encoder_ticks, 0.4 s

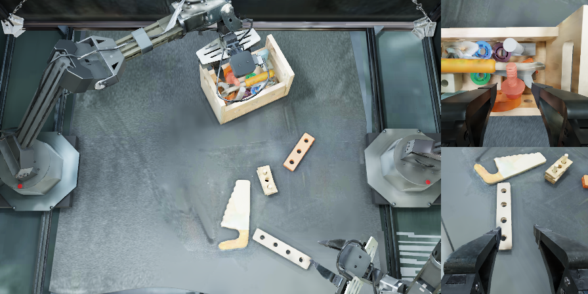R joints 71 11 36 -55 71 134, -211 -215 92, 41 69 -60, 86 -51 1, 39. L joints 31 45 -40 -17 87 97, 234 -28 97, -28 -13 -95, -41 91 0, 42. Camera -241 5 1034, 29 0 -96, -1 -100 0
2861,2168,2462,1419,2851,3575,39,2403,2558,1598,1853,3040,3156,42

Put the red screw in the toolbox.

2861,2168,2462,1419,2851,3575,40,2411,2443,1649,1854,3097,3143,42
